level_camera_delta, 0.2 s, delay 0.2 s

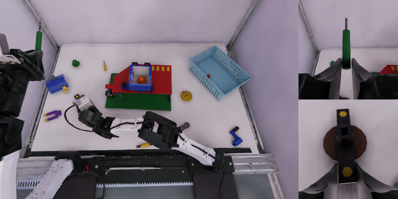R -312 806 361, -60 33 72, 76 -4 65, 26. L -325 365 342, -1 -10 100, 100 0 1, 14. Camera 837, 1 88 47, 100 -1 0

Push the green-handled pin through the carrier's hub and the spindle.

R496468502501500505474 L500500500500500500486
